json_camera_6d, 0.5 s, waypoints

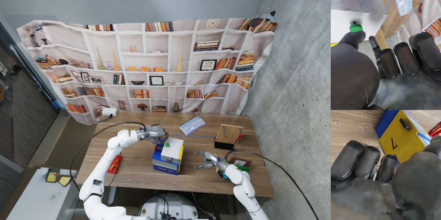R 206 339 1115, -63 53 57, -19 60 -78, 93, tips -72 -102 236, -71 -214 237, -21 -135 138, -1 -137 134, 13 -143 127. L -3 206 1149, 37 57 73, 60 -75 28, 8, tips -58 156 213, -58 174 214, -33 154 123, -15 157 118, 1 164 112. Camera 1343, -1 -64 -77
{"right": {"position": [0.206, 0.339, 1.115], "rotation": [0.752, 0.598, 0.275, -0.192, 0.599, -0.778], "gripper": 0.093, "thumb": [-0.072, -0.102, 0.236], "index": [-0.071, -0.214, 0.237], "middle": [-0.021, -0.135, 0.138], "ring": [-0.001, -0.137, 0.134], "little": [0.013, -0.143, 0.127]}, "left": {"position": [-0.003, 0.206, 1.149], "rotation": [-0.711, -0.330, 0.621, 0.596, -0.752, 0.282], "gripper": 0.008, "thumb": [-0.058, 0.156, 0.213], "index": [-0.058, 0.174, 0.214], "middle": [-0.033, 0.154, 0.123], "ring": [-0.015, 0.157, 0.118], "little": [0.001, 0.164, 0.112]}}

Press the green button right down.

{"right": {"position": [0.206, 0.339, 1.115], "rotation": [0.752, 0.598, 0.276, -0.191, 0.599, -0.778], "gripper": 0.095, "thumb": [-0.071, -0.103, 0.236], "index": [-0.070, -0.214, 0.237], "middle": [-0.021, -0.135, 0.138], "ring": [-0.001, -0.137, 0.134], "little": [0.013, -0.143, 0.127]}, "left": {"position": [0.024, 0.211, 1.143], "rotation": [-0.696, -0.349, 0.628, 0.618, -0.737, 0.275], "gripper": 0.008, "thumb": [-0.058, 0.156, 0.213], "index": [-0.058, 0.174, 0.214], "middle": [-0.033, 0.154, 0.123], "ring": [-0.015, 0.157, 0.118], "little": [0.001, 0.164, 0.112]}}
